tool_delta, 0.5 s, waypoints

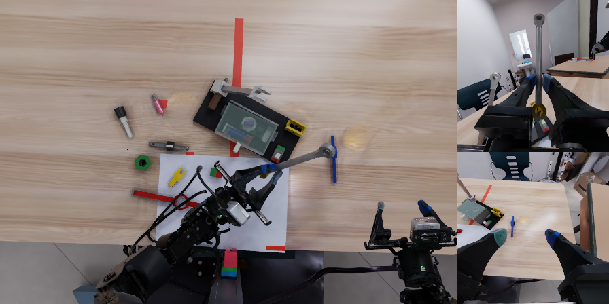R 333 1009 -30, -4 50 86, 100 0 4, 69. L 93 1020 36, 76 -33 56, 64 25 -73, 12. Camera 1209, 0 100 7, 100 0 0

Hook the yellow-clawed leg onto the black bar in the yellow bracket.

R500500500500500500501 L502496502502502501488
